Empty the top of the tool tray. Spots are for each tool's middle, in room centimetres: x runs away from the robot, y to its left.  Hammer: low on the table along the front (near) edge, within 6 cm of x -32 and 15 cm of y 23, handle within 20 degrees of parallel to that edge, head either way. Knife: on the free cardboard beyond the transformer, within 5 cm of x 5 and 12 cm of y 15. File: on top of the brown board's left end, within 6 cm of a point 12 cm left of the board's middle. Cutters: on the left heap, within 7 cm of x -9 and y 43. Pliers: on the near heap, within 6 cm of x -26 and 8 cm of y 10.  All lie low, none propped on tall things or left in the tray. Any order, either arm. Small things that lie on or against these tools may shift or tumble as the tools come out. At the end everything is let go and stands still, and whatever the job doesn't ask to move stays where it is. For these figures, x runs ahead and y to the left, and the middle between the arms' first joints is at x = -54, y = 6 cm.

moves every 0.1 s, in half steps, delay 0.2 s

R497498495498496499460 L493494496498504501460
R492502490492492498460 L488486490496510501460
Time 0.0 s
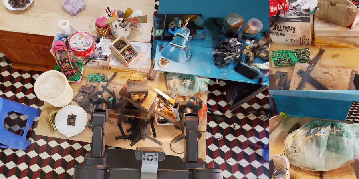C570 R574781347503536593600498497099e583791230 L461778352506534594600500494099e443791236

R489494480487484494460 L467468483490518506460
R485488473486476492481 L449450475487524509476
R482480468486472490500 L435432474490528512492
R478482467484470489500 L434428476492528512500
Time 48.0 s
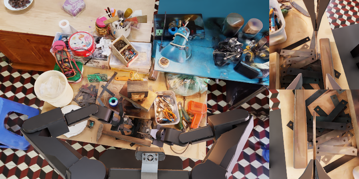C570 R521790292448584515529500596002e617730302 L498781300573564476469500405029e394727292

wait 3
L512506495
L521514491
L532520482498500499500
L531526479
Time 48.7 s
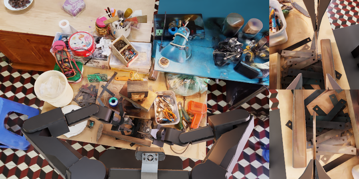C570 R521790292448584516529500596002e617730302 L500781300574563477470500405029e395728292

L524524480498500501500
L517520482
L510514488
L507514489
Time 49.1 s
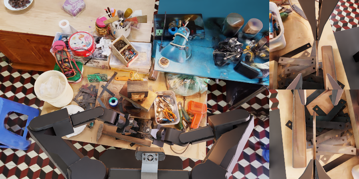C570 R521790292448584516529500596002e617730302 L506784298574563477471500404029e398733294

L507516491
L509518490
L509520490
L506516493
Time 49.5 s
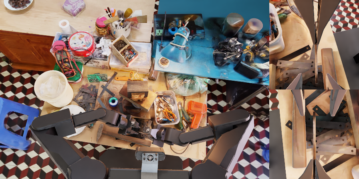C570 R521790292448584516529500596002e617730302 L508786297574563477470500405029e400734295

L503516497
L502516499
L501516498
L496514499
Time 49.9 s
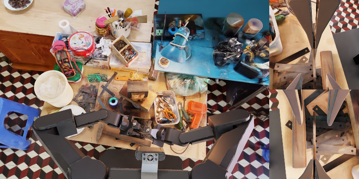C570 R521790292448584516529500596002e617730302 L510787296574563476470500405029e401736296

L494514500
L495512503
L496512501
L496510501
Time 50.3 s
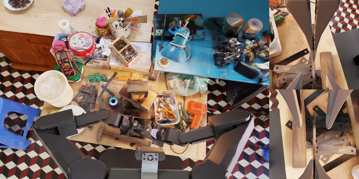C570 R521790292448584516529500596002e617730302 L510787295574563476469500405029e402737296

L495508503
L496506505
L496504505
L497502503
